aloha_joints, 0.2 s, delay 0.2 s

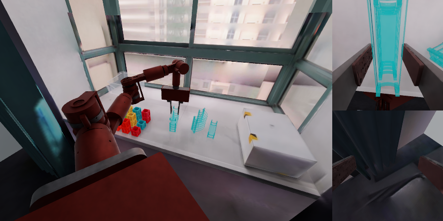R joints 113 -77 -85 -78 17 53 -9, 613 -404 -99, 76 1 -65, 1 -100 0, 94. L joints -6 35 -5 -66 -89 100 -59, 497 629 105, 1 1 -100, 73 -68 0, 40. Torso joints 480. Base. Head 58 33. Camera 78 45 589, 43 71 -55, 86 -52 0
[-0.098, 0.611, -0.090, -1.160, -1.548, 1.743, -1.022, 0.42, 1.964, -1.350, -1.491, -1.367, 0.301, 0.925, -0.165, 1.00, 0.480, 0.000, 0.000, 0.000, 1.019, 0.573]

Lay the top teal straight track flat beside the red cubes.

[-0.106, 0.598, -0.092, -1.166, -1.552, 1.751, -1.010, 0.31, 1.964, -1.350, -1.491, -1.367, 0.301, 0.925, -0.165, 1.00, 0.480, 0.000, 0.000, -0.001, 1.017, 0.573]
